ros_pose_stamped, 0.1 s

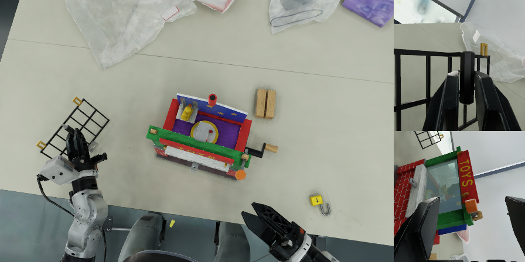R 166 -111 208, 50 87 -2, 24 -12 96, 59. L 266 276 111, 89 46 -6, 44 -79 43, 12. Camera 141 -16 837, 24 4 -97, 17 -98 0
right_pose: {position: {x: 0.1656, y: -0.1114, z: 0.2081}, orientation: {x: 0.277, y: 0.658, z: 0.694, w: 0.088}}
right_gripper: {position: 0.0594}
left_pose: {position: {x: 0.2656, y: 0.2760, z: 0.1110}, orientation: {x: -0.652, y: -0.322, z: -0.686, w: 0.011}}
left_gripper: {position: 0.0117}

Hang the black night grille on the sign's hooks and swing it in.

right_pose: {position: {x: 0.1657, y: -0.1114, z: 0.2081}, orientation: {x: 0.276, y: 0.658, z: 0.694, w: 0.088}}
right_gripper: {position: 0.0596}
left_pose: {position: {x: 0.2374, y: 0.2450, z: 0.1184}, orientation: {x: -0.673, y: -0.233, z: -0.702, w: -0.001}}
left_gripper: {position: 0.0000}
